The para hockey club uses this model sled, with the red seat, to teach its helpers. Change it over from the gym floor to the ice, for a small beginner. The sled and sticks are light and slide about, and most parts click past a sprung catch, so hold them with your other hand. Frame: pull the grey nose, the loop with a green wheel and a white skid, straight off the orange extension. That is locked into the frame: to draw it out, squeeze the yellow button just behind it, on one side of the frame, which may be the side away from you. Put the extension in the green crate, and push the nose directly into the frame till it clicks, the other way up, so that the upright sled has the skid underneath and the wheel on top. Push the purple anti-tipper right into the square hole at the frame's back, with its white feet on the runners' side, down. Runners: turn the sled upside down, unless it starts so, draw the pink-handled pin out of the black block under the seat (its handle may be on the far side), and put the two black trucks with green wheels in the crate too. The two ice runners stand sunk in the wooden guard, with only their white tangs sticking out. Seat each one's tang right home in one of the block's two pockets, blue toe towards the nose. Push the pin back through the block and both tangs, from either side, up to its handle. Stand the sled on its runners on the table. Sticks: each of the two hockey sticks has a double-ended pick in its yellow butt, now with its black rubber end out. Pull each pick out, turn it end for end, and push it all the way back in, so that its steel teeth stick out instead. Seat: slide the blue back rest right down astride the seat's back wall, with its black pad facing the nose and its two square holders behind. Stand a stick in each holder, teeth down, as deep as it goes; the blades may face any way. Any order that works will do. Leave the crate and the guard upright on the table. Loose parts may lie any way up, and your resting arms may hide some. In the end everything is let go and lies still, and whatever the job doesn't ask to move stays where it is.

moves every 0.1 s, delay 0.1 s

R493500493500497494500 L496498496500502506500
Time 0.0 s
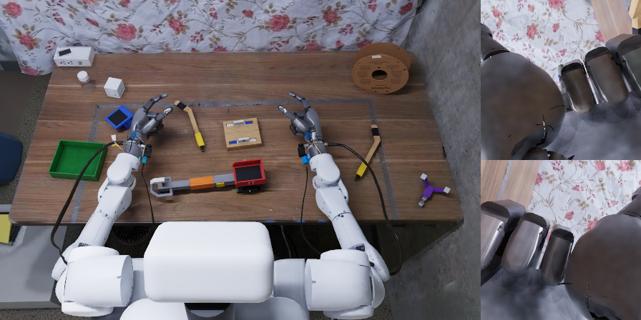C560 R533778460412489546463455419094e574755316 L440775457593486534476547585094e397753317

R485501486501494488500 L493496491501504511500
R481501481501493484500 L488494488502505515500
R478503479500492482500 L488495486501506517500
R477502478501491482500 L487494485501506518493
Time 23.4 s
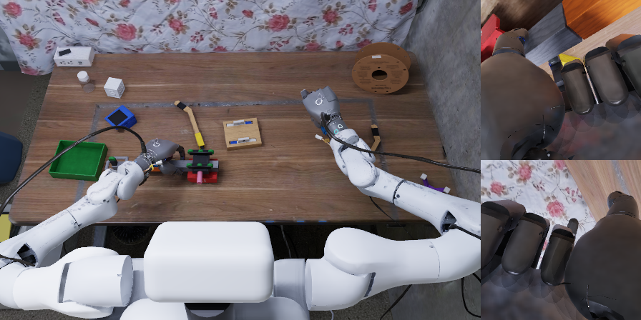C560 R556760444520582554517552416047e614695318 L448801415525597498498502600025e368728309

R515502486484506507500
R514501483484505508500 L500498501
R513503473480505509505e501459492
R516501466477505509505e501460485
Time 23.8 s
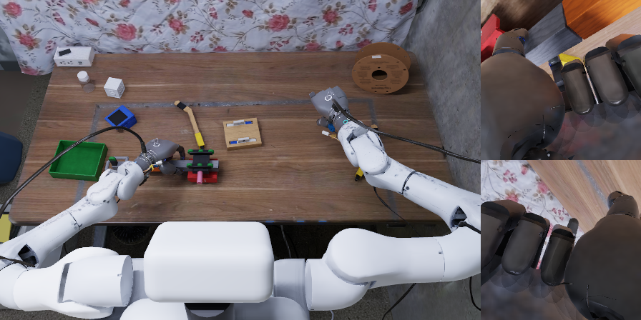C560 R560762440515592536507536407049e615687316 L448801415525597499498502600025e368728309

R513497462478504509506e501467480
R510494463481503509505e501474479
R507493468484502508500e500481481
R505493479490501505500
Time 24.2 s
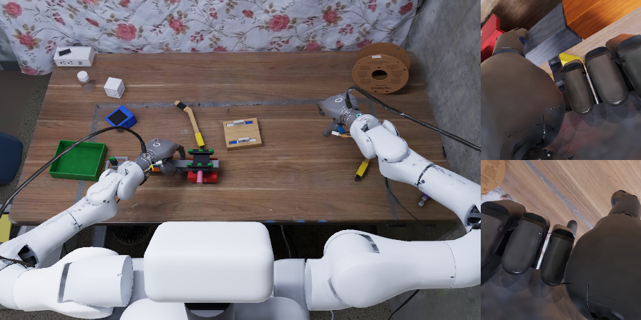C560 R563762427506599512502512401055e615678311 L448801415525597499498501600025e368728309

R503495490493500502500
R501498495496500501500
R501498499
hold
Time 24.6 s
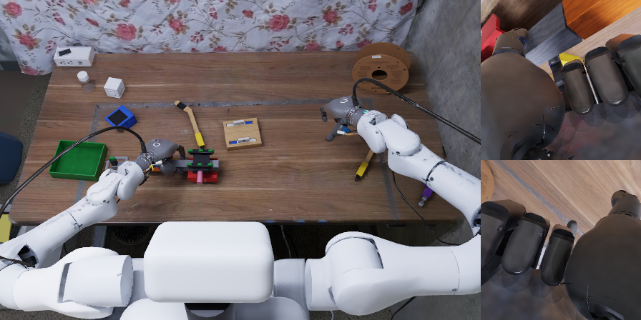C560 R564760424505600506501506400055e615676309 L448801415525597499498501600025e368728309

hold
hold
L515498500500501500490
L530496500500503500490
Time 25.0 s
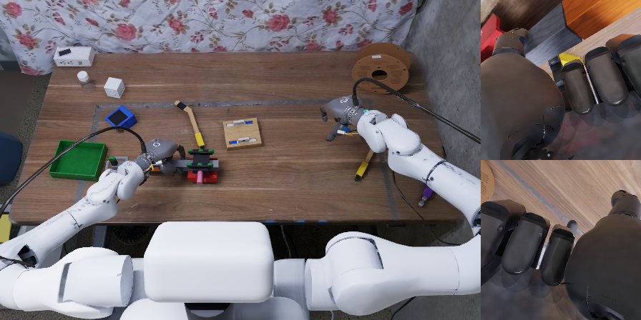C560 R564760424505600506501506400055e615676309 L449801416524597499498501600025e369729310

L529496499499503499490
L528495501500502499490
L531495502500502500490
L539493499500504499490
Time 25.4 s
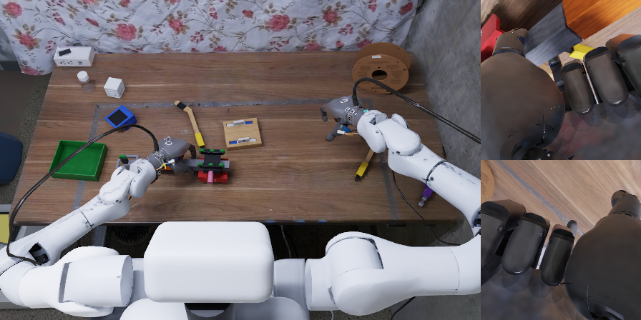C560 R564760424505600506501506400055e615676309 L461800415524597498502502600025e373734313

L539493500500504499490
L539493501500503499490
L538493501500503499490
L538494500500504499490
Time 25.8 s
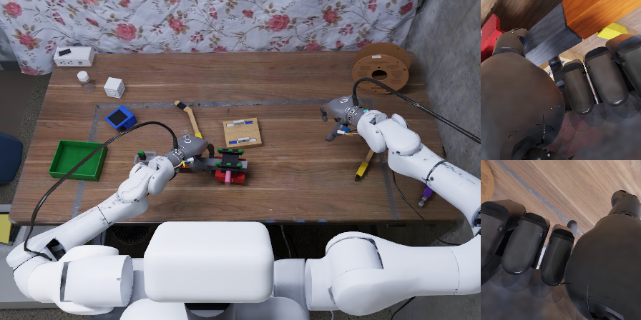C560 R564760424505600506501506400055e615676309 L475798415524597497507501600025e380740318

L538494500499504499490
L537494500499503499490
L536495502500503500490
L533497501500503500490
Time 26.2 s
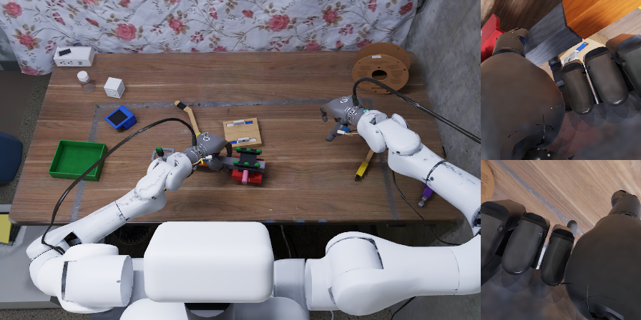C560 R564760424505600506501506400055e615676309 L489796416524597495511502599025e388744324

L528498500
L523498500500502500490
L514499500
L508504500
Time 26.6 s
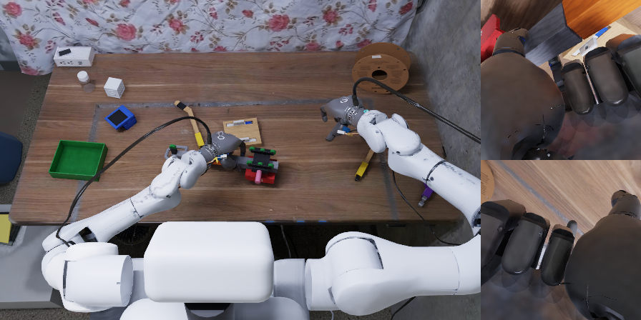C560 R564760424505600506501506400055e615676309 L498795415525597495514502599025e393747328

L505509501
L505510499
L505509499
L505508499
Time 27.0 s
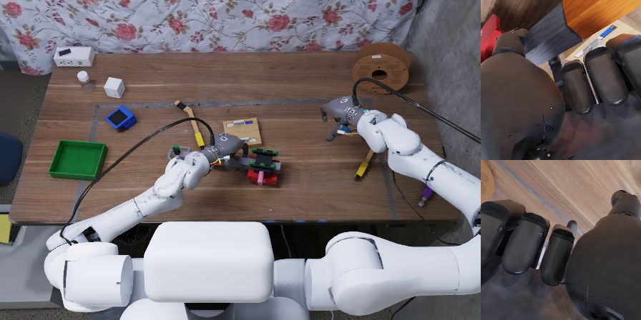C560 R564760424505600506501506400055e615676309 L499798416524597495514502599025e395747328

L505508498499501499490
L504508499
L503507499
L503504499
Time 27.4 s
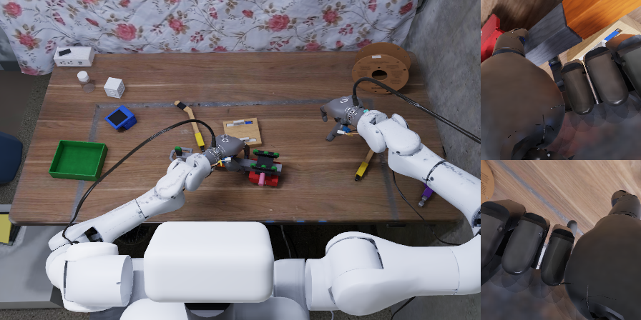C560 R564760424505600506501506400055e615676309 L500801416525597495514502599025e396748328

L503502498
L502501498
L502501498
L502501499
L502501499
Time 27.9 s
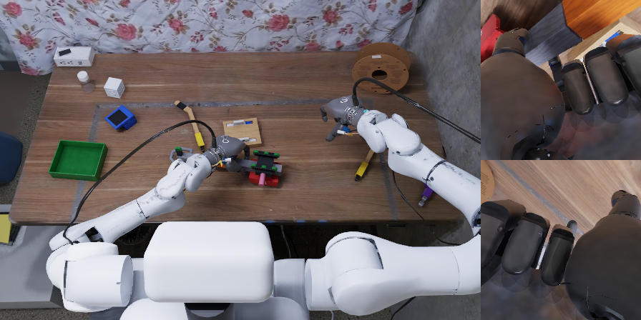C560 R564760424505600506501506400055e615676309 L500801416525597494515502599025e396748328

hold
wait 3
L500503500501500501490
L500506500502499501490
L500508500
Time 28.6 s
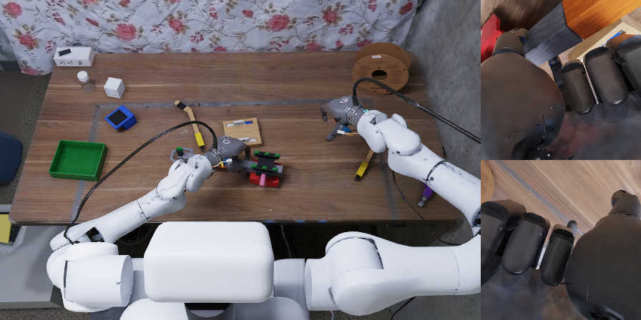C560 R564760424505600506501506400055e615676309 L501802416524597496514500599025e397749328

L499509500501498501490
L498507500
L499507499
L499508500
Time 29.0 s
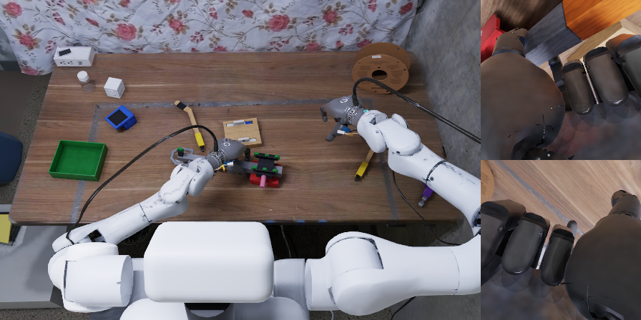C560 R564760424505600506501506400055e615676309 L501805416524597497513500599025e397749327

L499506500
L499504498
L498504498
L498504498
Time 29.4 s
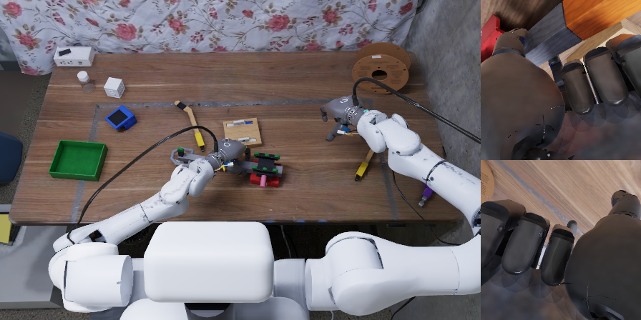C560 R564760424505600506501506400055e615676309 L501805416524597498513499599025e398750327

L498504498
L498504498
L499504498
L500500500
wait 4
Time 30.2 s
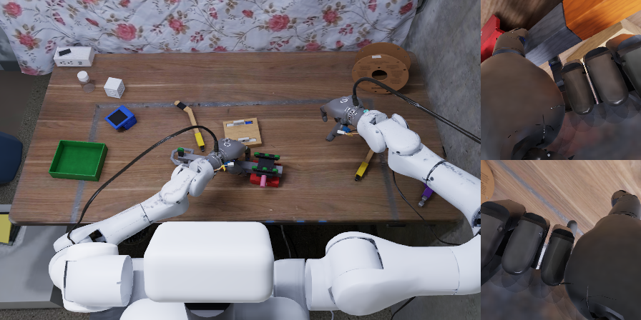C560 R564760424505600506501506400055e615675310 L501805416524597498513499599025e398750327

R493497501501494498500
R485494502503488497500
R480492503504484495500
R480493502504483494500
R479494500504483494500
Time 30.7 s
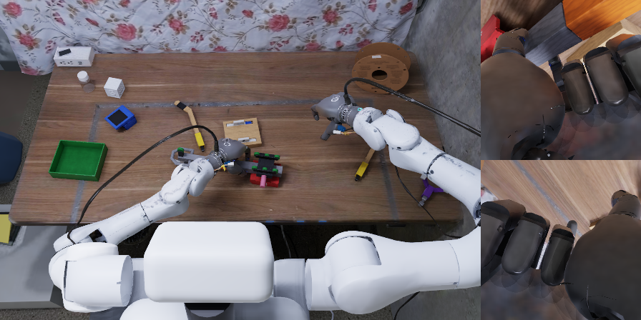C560 R556757425509599512522510403055e614670314 L501805416524597498513499599025e398750327

R479497499504483494500
R478500496504482494500
R478502495504482495500e497496512
R478506493504483495500e497500511
